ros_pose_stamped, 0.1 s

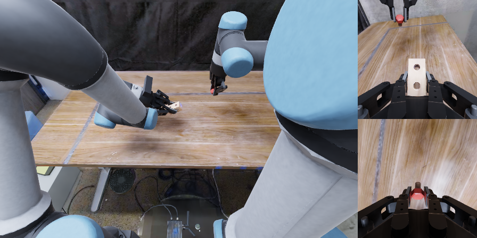R 558 -118 189, 19 2 -98, -95 -25 -19, 23. L 509 65 126, 8 -86 -50, -99 -2 -12, 28. Camera -39 28 630, 69 1 -72, 1 -100 -1
right_pose: {position: {x: 0.5575, y: -0.1179, z: 0.1890}, orientation: {x: -0.789, y: 0.608, z: -0.068, w: 0.067}}
right_gripper: {position: 0.0233}
left_pose: {position: {x: 0.5093, y: 0.0647, z: 0.1263}, orientation: {x: 0.599, y: -0.626, z: 0.391, w: 0.309}}
left_gripper: {position: 0.0281}

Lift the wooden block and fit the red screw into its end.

right_pose: {position: {x: 0.5604, y: -0.1111, z: 0.2253}, orientation: {x: -0.889, y: 0.431, z: 0.010, w: 0.153}}
right_gripper: {position: 0.0001}
left_pose: {position: {x: 0.5115, y: 0.0346, z: 0.1515}, orientation: {x: 0.604, y: -0.553, z: 0.463, w: 0.339}}
left_gripper: {position: 0.0000}
